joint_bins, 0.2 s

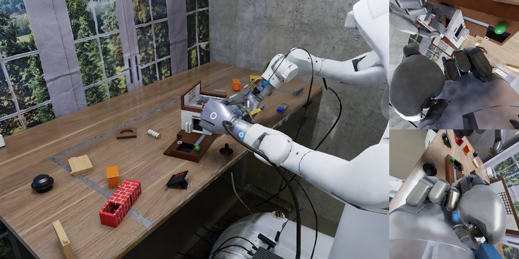R joints -57 -31 -26 -122 95 -40 -47, 429 53 94, 23 97 0, 2 0 100, 18, tips -66 -146 227, -64 -174 227, -38 -144 129, -10 -143 128, 2 -156 117. L joints 89 44 20 -124 12 -3 36, 401 90 154, 45 -81 -37, 88 48 0, 67, tips -74 125 224, -73 206 224, -30 148 125, -9 148 127, 6 160 114. Camera -58 863 550, 51 -71 -48, -81 -58 0

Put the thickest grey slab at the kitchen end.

128 127 129 127 128 128 128 1 128 128 128 128 128 128 128 128 128 128 128 128 128 128 128 128 128 128 128 128 128 128 189 128 128 128 128 128 128 128 128 128 128 128 128 128 128 128
